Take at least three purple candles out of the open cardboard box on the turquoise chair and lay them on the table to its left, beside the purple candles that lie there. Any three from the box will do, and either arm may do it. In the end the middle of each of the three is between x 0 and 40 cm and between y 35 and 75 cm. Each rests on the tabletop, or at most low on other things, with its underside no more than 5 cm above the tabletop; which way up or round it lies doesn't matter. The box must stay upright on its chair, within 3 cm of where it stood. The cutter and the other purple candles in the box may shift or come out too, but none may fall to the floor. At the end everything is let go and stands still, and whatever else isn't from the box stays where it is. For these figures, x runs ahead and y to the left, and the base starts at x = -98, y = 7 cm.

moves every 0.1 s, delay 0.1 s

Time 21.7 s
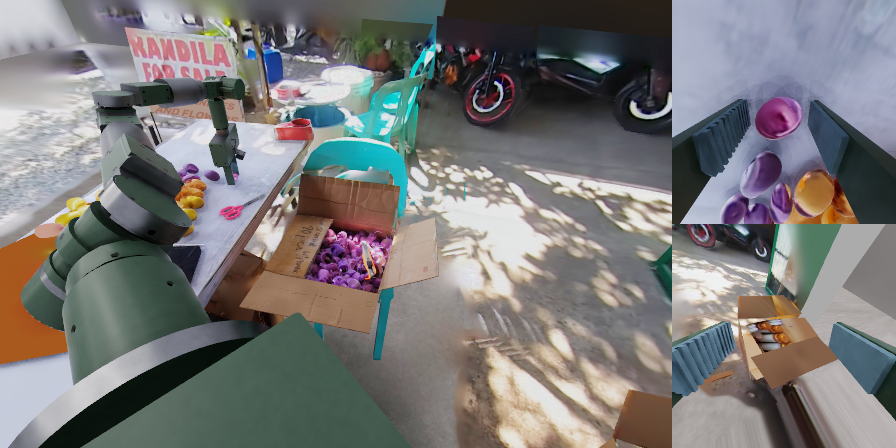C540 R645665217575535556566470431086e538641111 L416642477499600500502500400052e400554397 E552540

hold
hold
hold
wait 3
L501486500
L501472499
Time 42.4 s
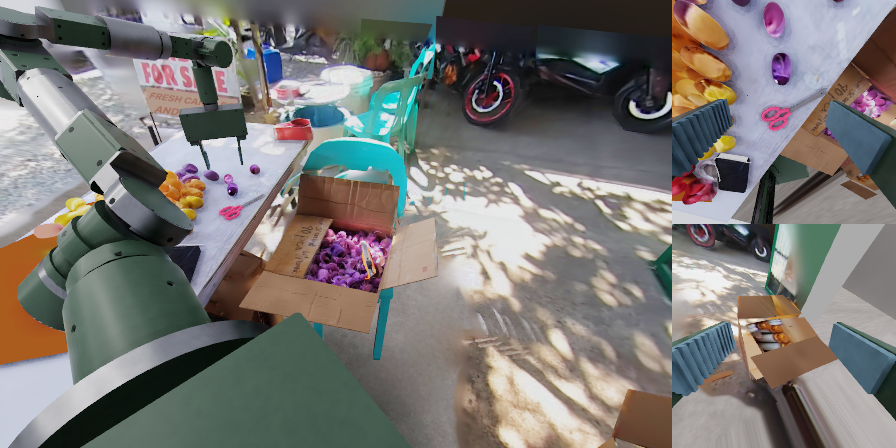C540 R645665217575535556566470431086e538641111 L422615452499600500596501528085e386522380 E552540

hold
hold
hold
hold
hold
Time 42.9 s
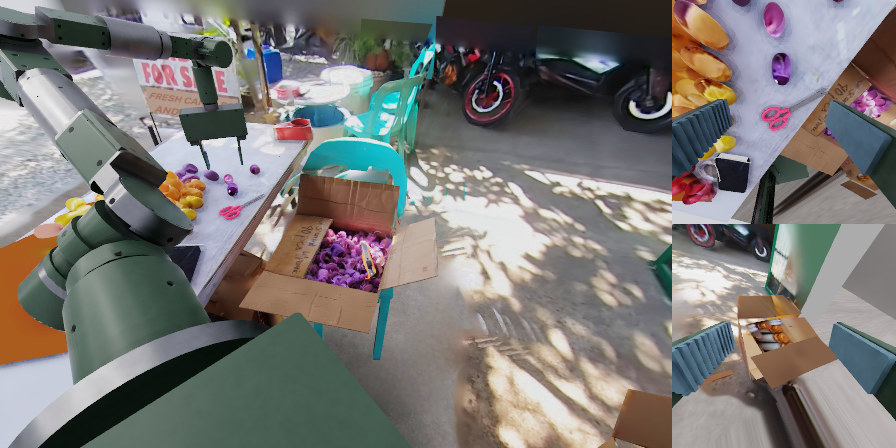C540 R645665217575535556566470431086e538641111 L422615452499600500596501528085e386522380 E552540

done
